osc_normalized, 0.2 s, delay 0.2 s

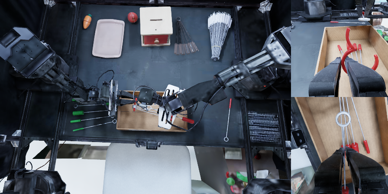R -190 -30 138, 3 24 -97, 97 -24 -3, 1. L -139 75 95, 0 -100 -10, -100 0 1, 5. Camera -312 20 831, 25 2 -97, 4 -100 -1

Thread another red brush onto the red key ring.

[0.000, 0.035, -0.072, 0.002, -0.014, 0.016, 1.00, 0.000, 0.000, 0.000, 0.000, 0.000, 0.000, 1.00]
